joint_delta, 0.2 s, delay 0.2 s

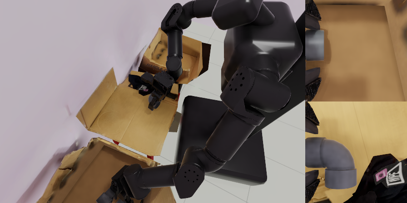R joints -69 -18 114 -107 -154 -39 -63, 318 19 109, 13 1 -99, -47 -88 -7, 70. L joints -25 37 -23 -45 93 19 54, 391 573 -1, 3 45 -89, 90 -40 -17, 71. Camera 231 543 1031, 11 -51 -86, -98 -21 0

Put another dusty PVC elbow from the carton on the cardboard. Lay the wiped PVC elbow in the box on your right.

R502501500503501499501447 L498498499502498498501459
